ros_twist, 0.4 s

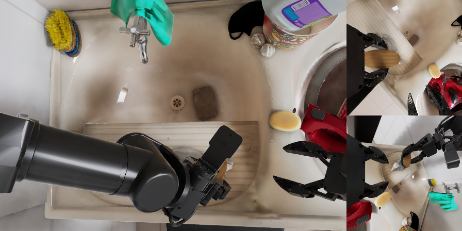R 261 -136 87, 15 78 -60, 91 -35 -22, 67. L 231 37 84, 3 -11 -99, -59 -81 7, 67. Camera 299 -1 850, 10 17 -98, 2 -99 -16

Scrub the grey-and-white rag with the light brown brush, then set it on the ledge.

right_twist: {linear: {x: 0.029, y: -0.113, z: 0.036}, angular: {x: -0.08, y: -0.05, z: -0.20}}
right_gripper: {position: 0.069}
left_twist: {linear: {x: 0.002, y: -0.144, z: 0.006}, angular: {x: -0.16, y: -0.06, z: -0.13}}
left_gripper: {position: 0.026}
